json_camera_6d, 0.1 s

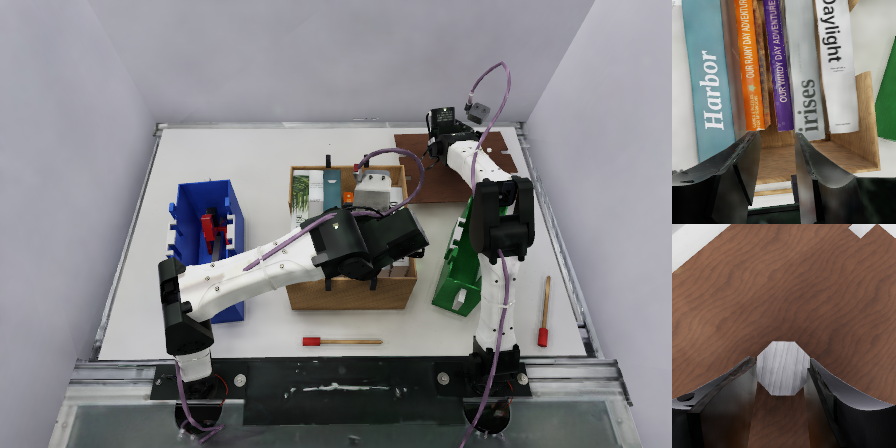R 342 -191 1115, 58 -21 79, 74 54 -40, 32. L 56 27 778, 10 -33 94, 99 5 -9, 29. Camera 944, 0 -51 -86
{"right": {"position": [0.342, -0.191, 1.115], "rotation": [0.337, -0.816, -0.470, 0.742, 0.537, -0.401], "gripper": 0.032}, "left": {"position": [0.056, 0.027, 0.778], "rotation": [0.023, -0.943, -0.331, 0.995, 0.054, -0.086], "gripper": 0.029}}

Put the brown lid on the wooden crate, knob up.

{"right": {"position": [0.346, -0.216, 1.089], "rotation": [0.330, -0.785, -0.524, 0.740, 0.560, -0.372], "gripper": 0.000}, "left": {"position": [0.036, 0.035, 0.769], "rotation": [0.112, -0.944, -0.310, 0.991, 0.128, -0.030], "gripper": 0.029}}
